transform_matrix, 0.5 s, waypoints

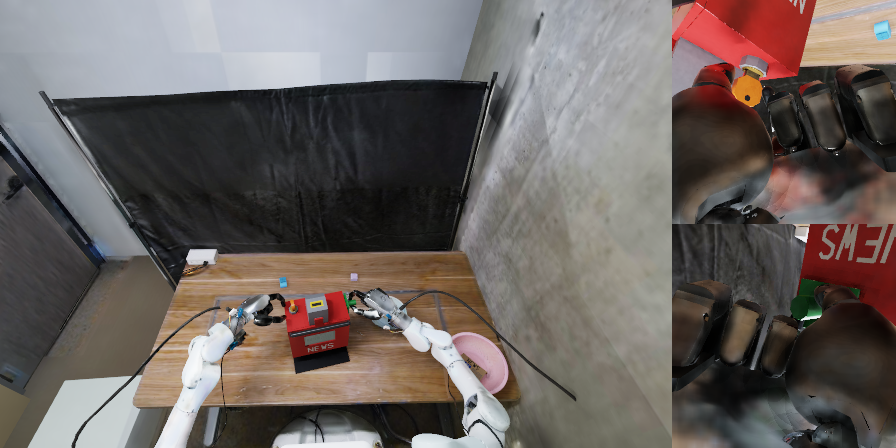R 573 -110 247, 23 88 -41, -71 -13 -69, 17, tips 6 -144 240, 6 -170 241, 13 -140 144, 30 -147 140, 45 -146 122. L 511 138 315, 11 -70 -71, 99 15 0, 34, tips -41 137 239, -41 180 239, -17 145 148, 0 151 137, 18 158 128. Camera -85 -9 1340, 71 -4 -71, -5 -100 1
right matrix: 0.664 -0.711 0.232 0.573 -0.451 -0.133 0.883 -0.110 -0.597 -0.691 -0.409 0.247; gripper: 0.017; thumb: 0.006 -0.144 0.240; index: 0.006 -0.170 0.241; middle: 0.013 -0.140 0.144; ring: 0.030 -0.147 0.140; little: 0.045 -0.146 0.122
left matrix: -0.106 0.988 0.111 0.511 0.699 0.154 -0.699 0.138 -0.708 0.004 -0.707 0.315; gripper: 0.034; thumb: -0.041 0.137 0.239; index: -0.041 0.180 0.239; middle: -0.017 0.145 0.148; ring: 0.000 0.151 0.137; little: 0.018 0.158 0.128

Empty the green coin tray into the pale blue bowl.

right matrix: 0.661 -0.710 0.243 0.571 -0.460 -0.127 0.879 -0.100 -0.593 -0.693 -0.410 0.248; gripper: 0.000; thumb: 0.006 -0.144 0.241; index: 0.006 -0.170 0.240
left matrix: -0.117 0.986 0.120 0.512 0.698 0.167 -0.697 0.138 -0.707 0.002 -0.707 0.315; gripper: 0.032
